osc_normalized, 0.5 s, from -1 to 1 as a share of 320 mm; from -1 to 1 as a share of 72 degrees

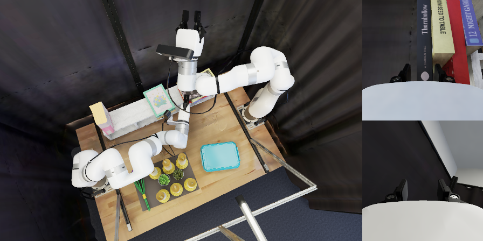R 299 -195 785, 65 -36 67, -73 -52 44, 49. L 199 -143 235, 85 -53 0, 0 0 -100, 41. Camera -294 112 1481, 29 -13 -95, -41 -91 0

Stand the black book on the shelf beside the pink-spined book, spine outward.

[0.000, 0.000, 0.000, 0.000, 0.000, 0.000, -0.13, 0.001, 0.001, -0.002, 0.000, 0.000, 0.000, 1.00]
